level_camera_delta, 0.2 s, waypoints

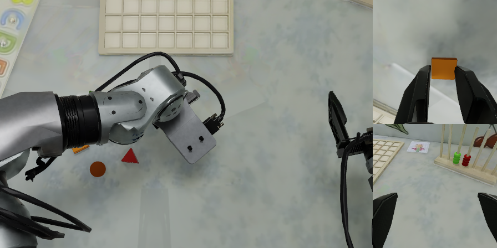R 241 576 117, -16 32 94, 99 1 17, 82. L -34 673 104, 1 100 0, -78 0 -63, 24. Camera 686, 0 99 13, 100 0 0

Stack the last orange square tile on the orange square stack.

R500500500500500500500 L501499499500500500491
